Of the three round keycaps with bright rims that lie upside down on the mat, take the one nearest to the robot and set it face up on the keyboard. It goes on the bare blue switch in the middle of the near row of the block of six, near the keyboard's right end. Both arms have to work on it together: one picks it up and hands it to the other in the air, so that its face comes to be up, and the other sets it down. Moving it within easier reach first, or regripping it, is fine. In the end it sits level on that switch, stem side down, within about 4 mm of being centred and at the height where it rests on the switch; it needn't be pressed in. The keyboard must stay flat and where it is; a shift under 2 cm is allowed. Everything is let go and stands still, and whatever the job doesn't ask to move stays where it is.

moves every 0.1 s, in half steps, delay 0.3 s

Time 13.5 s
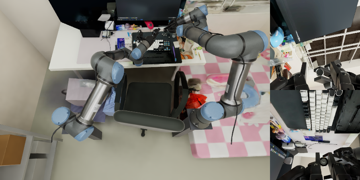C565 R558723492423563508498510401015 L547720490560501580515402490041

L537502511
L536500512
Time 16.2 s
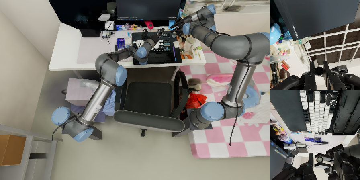C565 R572719489423563509498510401036 L557720493561501579517402489016

R572466467 L511556494525524562490
R543480479 L509558493524526564490
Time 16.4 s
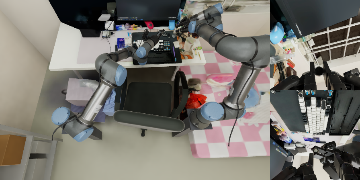C565 R582714485423563509498510401036 L558725492564505576526405485016

R524488488 L509558493524528564490
R506496496 L509556493524526564490
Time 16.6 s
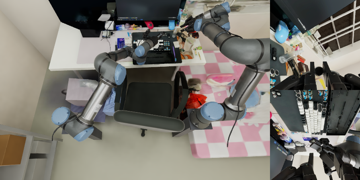C565 R589711482423563509498510401036 L560730492568513572542413475016

R503498499 L509558493524526564490
L511558494524526564490
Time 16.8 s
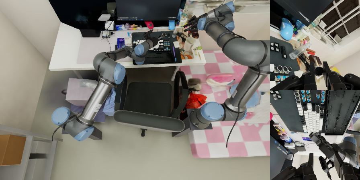C565 R593709480423563509498511401036 L560735491570519568553422467016

L512558492524528564490
L511552494523526559490
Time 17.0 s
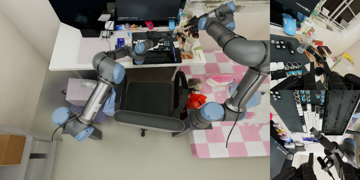C565 R594709479423563509498510401036 L561742490571532563567441454016

L509550495522524557490
L509540495518520546490
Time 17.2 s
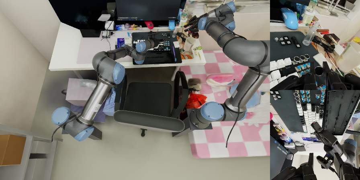C565 R594708479423563509498510401036 L562747490569539560572455447016

L506536496514516536490
L503520497507508520490
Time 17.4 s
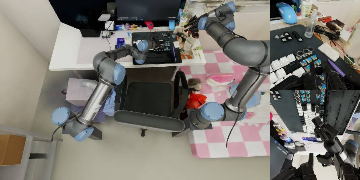C565 R594708479423563509498510401036 L563754489565550557574478436016

L503510499504504510490
hold
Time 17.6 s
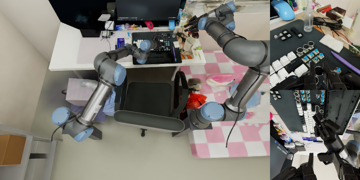C565 R594708479423563509498510401036 L564757489561555557572491432016

hold
hold
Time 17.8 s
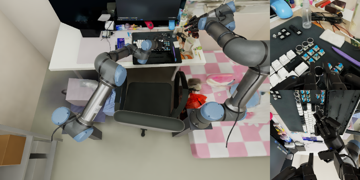C565 R594708479423563509498511401036 L564759488558559556570499429016

hold
L505502504
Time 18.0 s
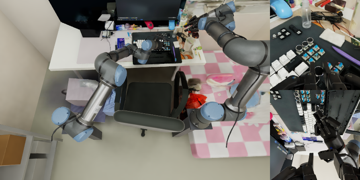C565 R594708480423563509498510401036 L564759488558559556570500429016

L511504511
L526508526
L539512537
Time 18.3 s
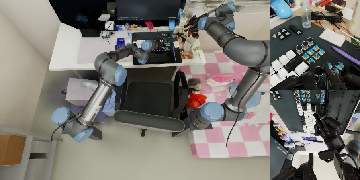C565 R594708480423563508498510401036 L564760488558559556570500429016

L545518542
L544520541
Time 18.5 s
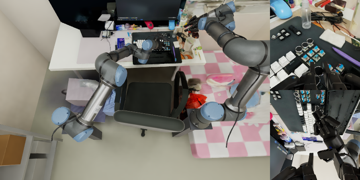C565 R594708480423563508498510401036 L566760490558559556570500428016

L531520530
L520520519
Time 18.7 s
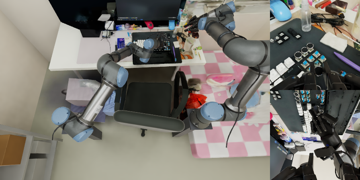C565 R594708480423563508498510401036 L570761493558559556570500428016

L506518507
L503516503
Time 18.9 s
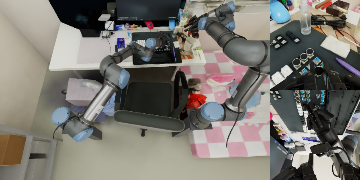C565 R594708480423563508498510401036 L574763497558559556570500428016

L500512500
L500512500
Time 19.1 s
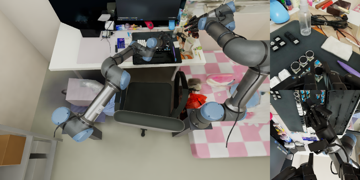C565 R594708480423563508498510401036 L575764499558559556570500428016

L500506500
hold
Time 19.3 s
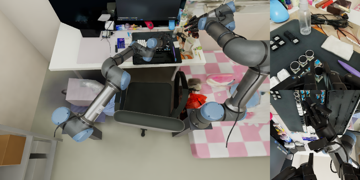C565 R594708480423563508498510401036 L575766499558559556570500428016

hold
hold
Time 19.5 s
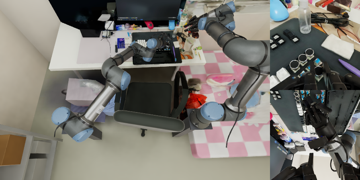C565 R594708480423563508498510401036 L575766499558559556570500428016

hold
hold
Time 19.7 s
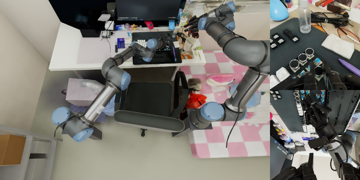C565 R594708480423563508498510401036 L575767499558559556570500428016

L500500500500500500514
L500500500500500500511
L500496500500500500511
L499492502
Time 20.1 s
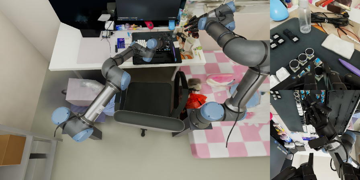C565 R594708480423563508498510401036 L575767499558559556570500428016

L500466500503500499500
L498440499
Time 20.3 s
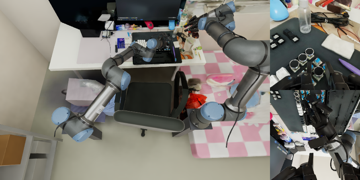C565 R594708480423563508498510401036 L575767499558559556570500428026

L486414488503500497500
L473410476503500497500
